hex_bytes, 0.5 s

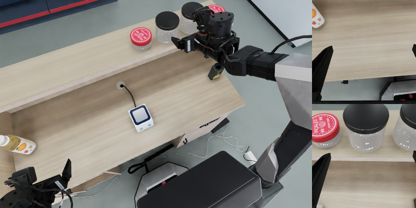R 111 451 486, -44 37 82, 88 0 47, 105. L -345 587 31, -29 58 76, 93 -1 36, 106. Camera 846, 0 91 41, 100 0 0

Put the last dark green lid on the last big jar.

done
